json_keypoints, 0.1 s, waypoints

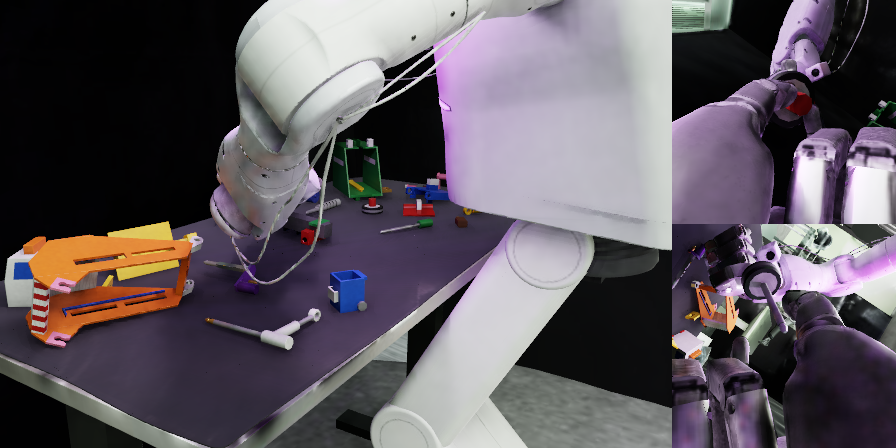R 457 -2 263, -62 59 -52, -78 -55 31, 45, tips -43 -67 202, -40 -121 200, -18 -75 99, 1 -78 91, 19 -87 80. L 394 89 208, -15 -81 57, 46 -57 -68, 14, tips -40 84 193, -39 106 194, -17 75 101, 3 76 93, 21 82 84. Camera -227 922 338, 54 -80 -26, -83 -56 0
{"right": {"points": [531.2, -72.5, 324.8, 482.0, 16.0, 252.6, 431.4, -19.7, 272.7], "thumb": [-42.9, -67.4, 201.8], "index": [-39.5, -120.6, 200.1], "middle": [-17.5, -74.8, 99.2], "ring": [1.1, -78.4, 90.7], "little": [19.3, -86.8, 80.0]}, "left": {"points": [412.2, 185.7, 140.0, 402.1, 78.9, 196.5, 386.4, 98.2, 219.8], "thumb": [-39.7, 84.4, 193.5], "index": [-39.3, 106.3, 194.0], "middle": [-16.6, 74.7, 100.7], "ring": [2.8, 75.5, 92.7], "little": [20.6, 82.5, 84.1]}}

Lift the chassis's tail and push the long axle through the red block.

{"right": {"points": [529.9, -67.0, 322.0, 482.9, 19.3, 245.1, 430.3, -20.2, 263.2], "thumb": [-42.6, -68.1, 201.6], "index": [-39.2, -119.8, 200.0]}, "left": {"points": [413.9, 210.5, 147.5, 398.6, 103.4, 200.4, 389.4, 113.7, 214.9], "index": [-39.2, 106.2, 194.0]}}
